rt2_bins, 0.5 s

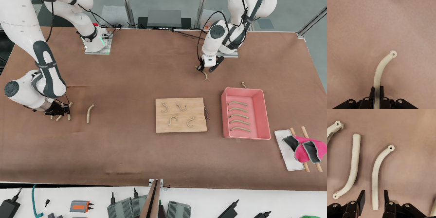R 580 -616 41, 0 0 -100, -32 95 -1, 35. L 243 297 57, -4 5 -100, 74 -67 -6, 11. Camera 839 27 932, -32 0 -95, -1 100 0

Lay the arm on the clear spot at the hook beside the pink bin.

0 128 128 128 128 128 128 153 147 183 128 130 131 174 254
